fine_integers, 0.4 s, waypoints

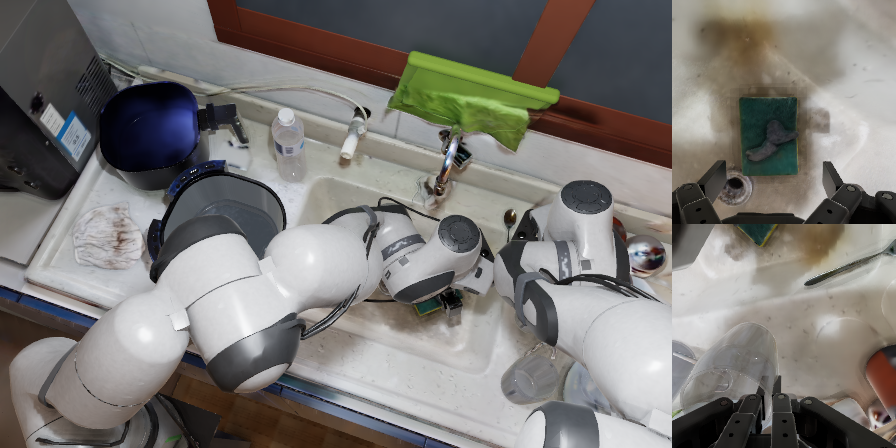R 496 -371 116, -7 -22 -97, 98 -21 -2, 8. L 471 -166 -9, 3 -7 -100, -80 -61 2, 88. Camera 87 -59 1193, 35 12 -93, 32 -95 0
49637,-37051,11573,23289,18864,-2998,783,47057,-16645,-916,27701,-13727,860,8821

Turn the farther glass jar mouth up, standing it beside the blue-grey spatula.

50761,-37513,10593,23160,18624,-2993,12,47875,-16258,-2016,28019,-13665,408,8840
